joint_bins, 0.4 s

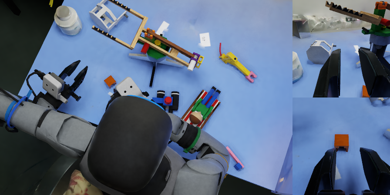R joints -34 -12 65 -23 44 45 -29, 183 125 68, 41 74 -52, 88 -48 1, 31. L joints 4 95 -77 -6 -15 -86 60, 180 231 156, 96 -29 2, -29 -96 1, 23. Camera -14 -32 1008, 20 8 -98, 36 -93 0

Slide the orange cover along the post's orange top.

129 131 130 133 125 124 127 99 149 126 151 127 118 130 115 69
